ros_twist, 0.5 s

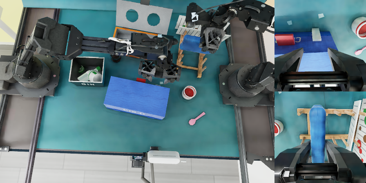R 116 -236 179, 3 15 -99, 99 -14 1, 26. L -28 -76 121, -9 -7 -99, -16 -98 8, 49. Camera -277 6 836, 27 0 -96, 4 -100 1

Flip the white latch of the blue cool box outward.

right_twist: {linear: {x: 0.002, y: -0.001, z: 0.000}, angular: {x: 0.00, y: 0.00, z: 0.00}}
right_gripper: {position: 0.009}
left_twist: {linear: {x: 0.000, y: 0.001, z: -0.003}, angular: {x: 0.00, y: 0.00, z: 0.00}}
left_gripper: {position: 0.048}
